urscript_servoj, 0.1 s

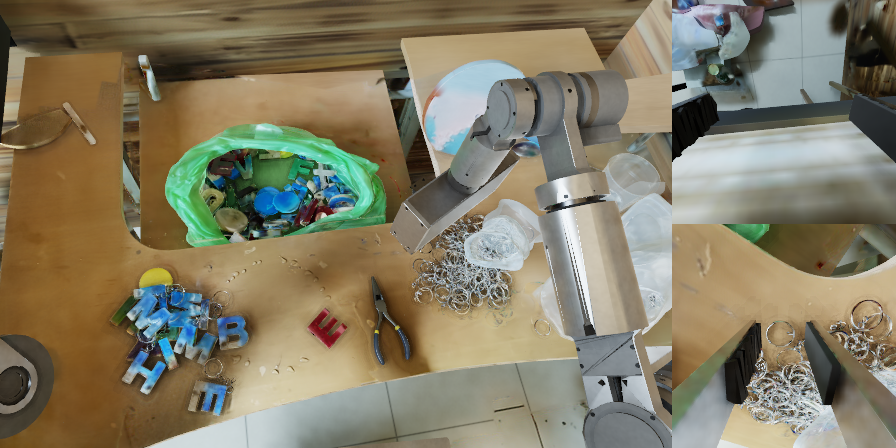R joints 134 -107 -72 -65 -33 105 -28, 479 -161 92, 0 0 -100, 56 -83 0, 31. L joints 37 95 -111 -102 49 143 -56, 414 536 229, 1 0 -100, 100 -1 1, 96. Camera 194 68 749, 42 -12 -90, -9 -99 10
servoj([2.3360, -1.8653, -1.2511, -1.1385, -0.5772, 1.8366, -0.4828]) # right
rq_move(173) # right
servoj([0.6473, 1.6557, -1.9303, -1.7855, 0.8470, 2.4993, -0.9740]) # left
rq_move(0) # left

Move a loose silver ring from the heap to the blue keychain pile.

servoj([2.3331, -1.8666, -1.2470, -1.1301, -0.5784, 1.8307, -0.4790]) # right
rq_move(172) # right
rq_move(2) # left
